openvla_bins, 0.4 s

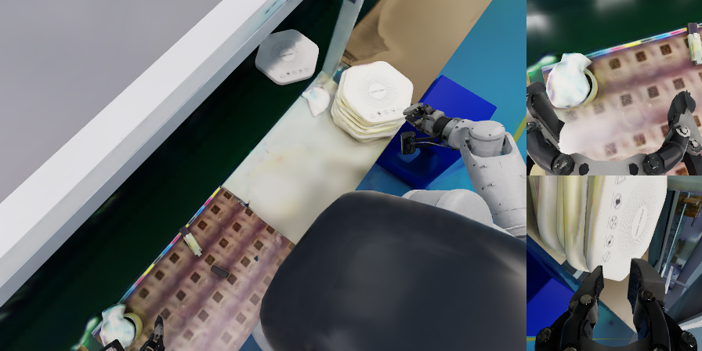R 474 -203 947, -45 -47 76, -32 -71 -63, 27. L -319 394 726, -46 -45 77, 82 -56 16, 120. Camera 967, 0 -30 -95

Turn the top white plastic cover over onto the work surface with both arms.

135 129 140 121 130 114 172 128 128 128 128 128 128 255
